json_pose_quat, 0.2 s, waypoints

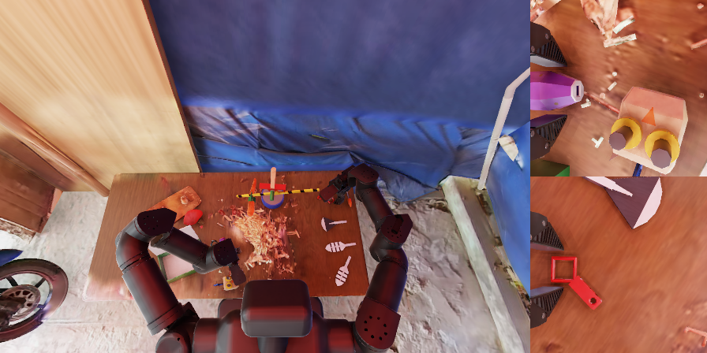R 566 -314 14, 0 0 -100, 83 56 0, 45. L 298 186 18, 23 11 -97, -40 91 1, 59. Camera 64 8 1268, 45 1 -90, -1 -100 -1
{"right": {"position": [0.566, -0.314, 0.014], "rotation": [0.002, 0.471, 0.882, 0.000], "gripper": 0.045}, "left": {"position": [0.298, 0.186, 0.018], "rotation": [0.127, -0.204, 0.970, 0.031], "gripper": 0.059}}

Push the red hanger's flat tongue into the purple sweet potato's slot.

{"right": {"position": [0.566, -0.312, 0.011], "rotation": [0.001, 0.470, 0.883, 0.000], "gripper": 0.046}, "left": {"gripper": 0.060}}
